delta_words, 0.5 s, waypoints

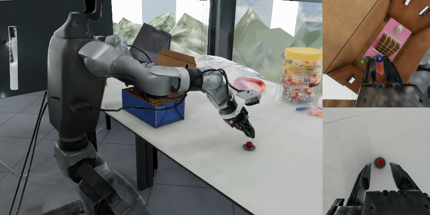R 246 424 863, 57 80 21, 35 0 -94, 43. L -61 416 1159, 50 85 -19, -34 -1 -94, 14. Camera 479, 0 37 93, 100 1 0

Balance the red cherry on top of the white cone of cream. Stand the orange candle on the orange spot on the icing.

R right 0 open 1 L left 1 down 2 away 1 open 15
